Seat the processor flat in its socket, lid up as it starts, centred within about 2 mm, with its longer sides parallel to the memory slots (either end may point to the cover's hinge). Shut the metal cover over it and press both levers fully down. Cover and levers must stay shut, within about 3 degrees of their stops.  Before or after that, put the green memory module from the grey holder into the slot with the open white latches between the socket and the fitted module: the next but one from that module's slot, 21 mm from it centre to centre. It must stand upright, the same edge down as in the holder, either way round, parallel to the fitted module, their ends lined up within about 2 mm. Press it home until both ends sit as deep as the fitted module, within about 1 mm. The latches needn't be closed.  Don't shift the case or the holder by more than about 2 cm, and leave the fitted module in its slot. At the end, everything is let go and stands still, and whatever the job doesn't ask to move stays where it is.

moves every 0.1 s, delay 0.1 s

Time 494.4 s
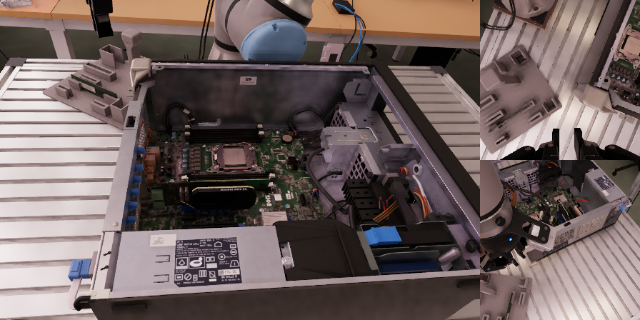C546 R446572386500600500543501410020

R453568537499544500500
R458573545499547500500
R468570548500547500500
R479562546500543499500
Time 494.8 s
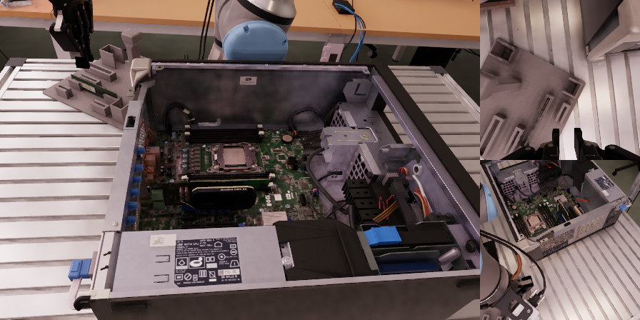C546 R430596400500600500490500400020

R488548538500535499500
R495531525500522500500
R499514510500510500500
R501504502
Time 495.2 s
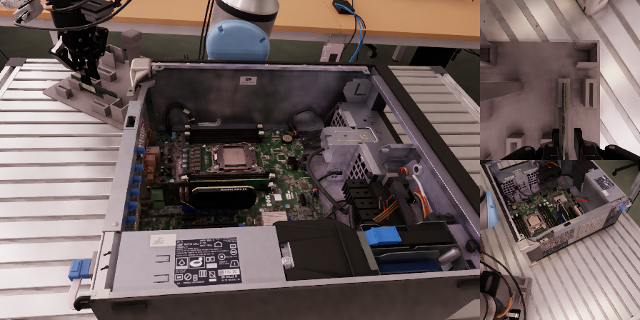C546 R426612412500600500453500412020

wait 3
R500502500
R500504500
R500505500
R500505500
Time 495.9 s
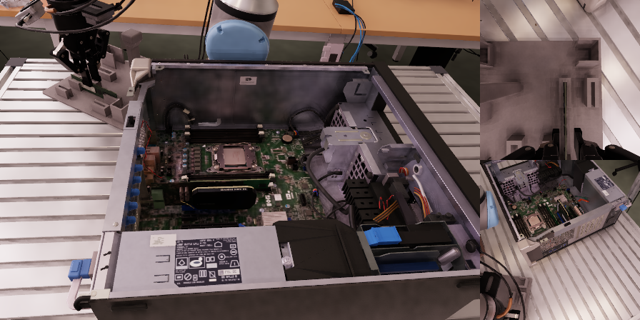C546 R426613412500600500452500412020

R500505500
R501505500
R501504500
R501503500
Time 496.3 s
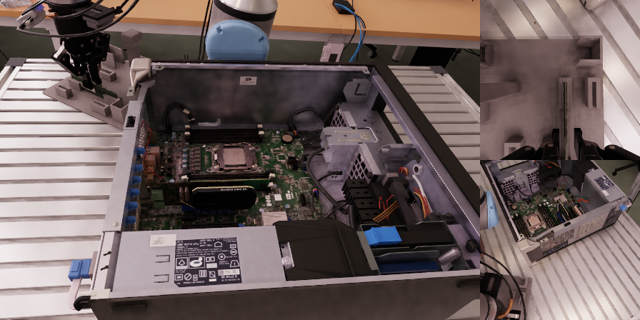C546 R426615412500600500452500412020

R500503500
R501503500
R500503500
R501503500
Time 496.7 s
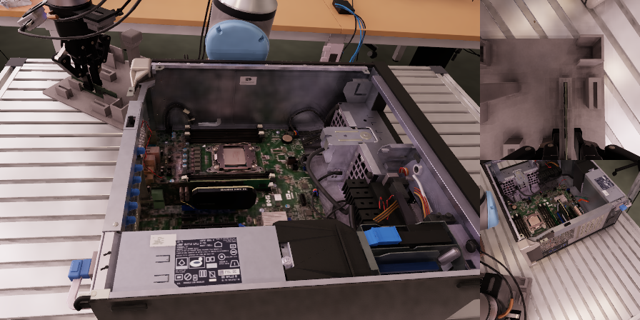C546 R426615413500600500452500412020

R500503500
R501503500
R500503500
R501503500
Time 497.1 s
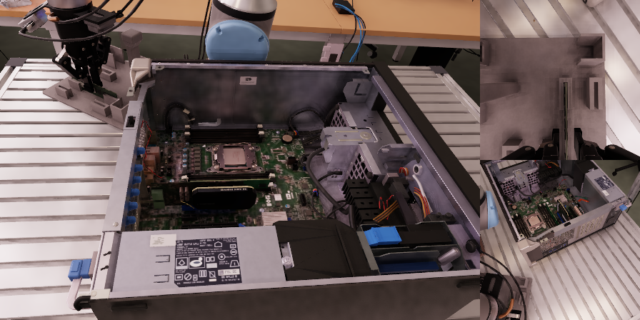C546 R426616413500600500452500412020

R500503500
R501503500
R500502500
hold
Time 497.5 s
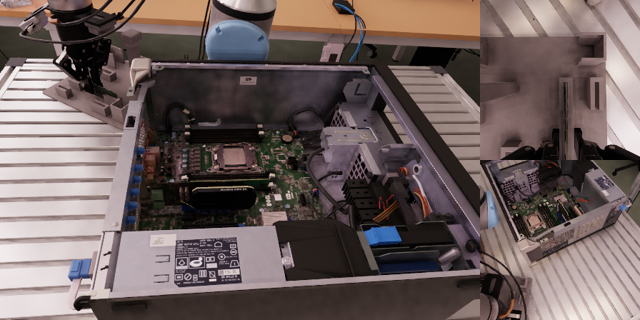C546 R426617413500600500452500412020

hold
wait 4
R500500500500500500480
R500500500500500500480
R500500500500500500481
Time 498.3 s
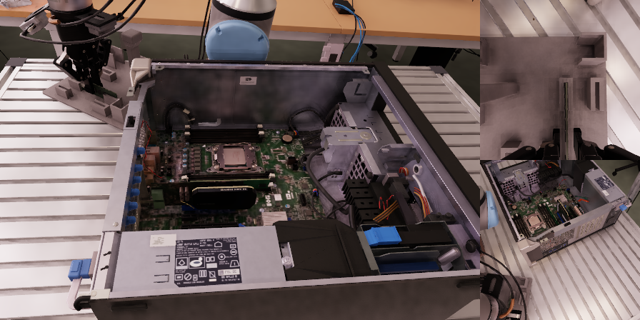C546 R426617413500600500452500413011

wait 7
R500496500
R500492500
R500489500
R500489500
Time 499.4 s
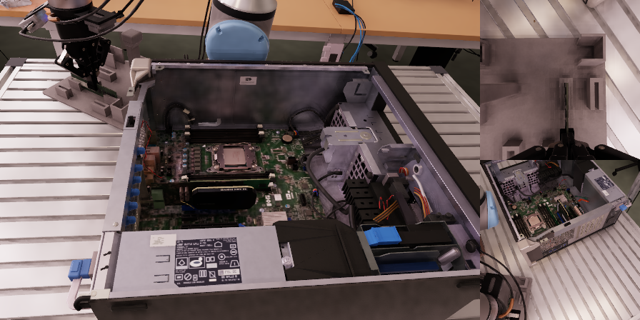C546 R426616413500600500452500413003

R500489500
R499488500
R499492500
R499496500
